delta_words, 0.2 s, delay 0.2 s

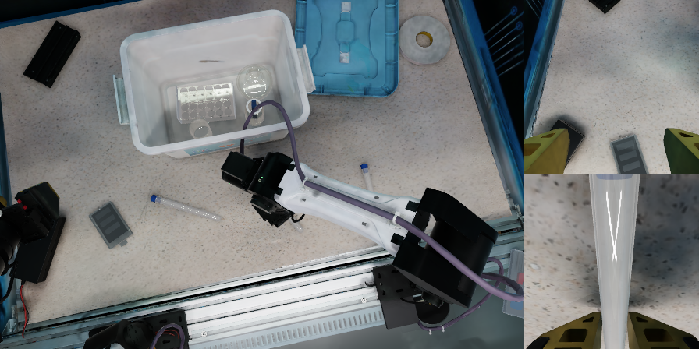R 51 741 37, 12 98 -15, 78 0 63, 13. L -377 530 45, -22 74 63, 94 0 33, 60. Camera 761, 0 99 15, 100 0 0

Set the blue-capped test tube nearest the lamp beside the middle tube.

R right 62 up 40 away 10 tipaway 1 cw 7 tipleft 3 close 6 L right 0 open 1
